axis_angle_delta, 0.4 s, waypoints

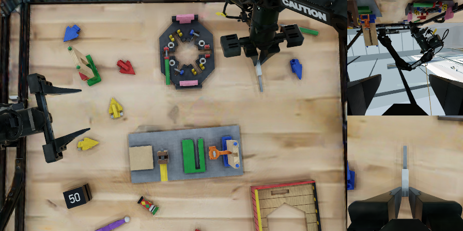R 183 -194 41, -50 -8 -86, -15 99 0, 10. L 51 218 184, 22 -97 -8, 98 21 7, 80. Camera 3 -4 870, 5 3 -100, 0 -100 -3

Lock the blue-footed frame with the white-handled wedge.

right position: -12.4 6.7 -0.6; rotation: -0.08 0.05 -1.00 4.5; gripper: 0.0
left position: 0.0 0.0 0.0
